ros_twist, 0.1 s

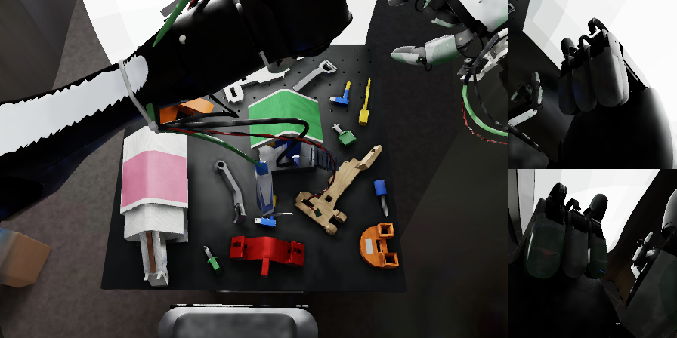R 602 -203 188, 5 96 -28, -89 -8 -46, 64, tips 39 114 70, 42 28 81, 23 76 1, 39 72 -12, 53 71 -25. L 508 -1 303, 8 -34 -94, 99 11 4, 94, tips 28 -133 77, 31 -13 89, 15 -76 10, 30 -76 -4, 44 -76 -15. Camera 144 0 700, 39 3 -92, 2 -100 -3

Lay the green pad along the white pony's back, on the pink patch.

right_twist: {linear: {x: 0.000, y: 0.000, z: 0.000}, angular: {x: 0.00, y: 0.00, z: 0.00}}
right_gripper: {position: 0.060}
right_thumb: {thumb_x: 0.000, thumb_y: 0.000, thumb_z: 0.000}
right_index: {index_x: 0.000, index_y: 0.000, index_z: 0.000}
right_middle: {middle_x: 0.000, middle_y: 0.000, middle_z: 0.000}
right_ring: {ring_x: 0.000, ring_y: 0.000, ring_z: 0.000}
right_little: {little_x: 0.000, little_y: 0.000, little_z: 0.000}
left_twist: {linear: {x: -0.012, y: -0.007, z: -0.242}, angular: {x: 0.13, y: 0.15, z: -0.04}}
left_gripper: {position: 0.094}
left_thumb: {thumb_x: 0.000, thumb_y: 0.000, thumb_z: 0.000}
left_index: {index_x: 0.000, index_y: 0.000, index_z: 0.000}
left_middle: {middle_x: 0.000, middle_y: 0.000, middle_z: 0.000}
left_ring: {ring_x: 0.000, ring_y: 0.000, ring_z: 0.000}
left_little: {little_x: 0.000, little_y: 0.000, little_z: 0.000}
